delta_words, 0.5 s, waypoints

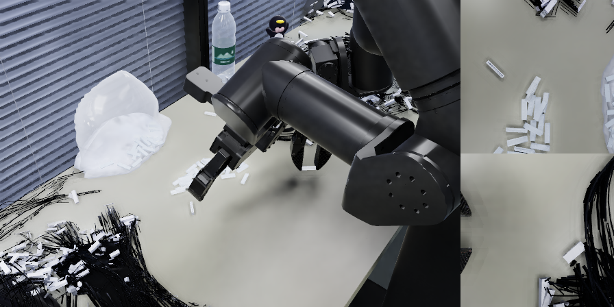R 169 672 808, -1 100 -1, 100 1 4, 29. L -33 616 680, -35 91 23, 57 2 82, 105. Camera 707, 0 63 78, 100 0 0

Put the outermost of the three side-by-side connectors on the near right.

R right 9 down 24 near 7 ccw 3 open 14 L right 41 up 3 away 18 tipnear 7 ccw 8 tipright 13
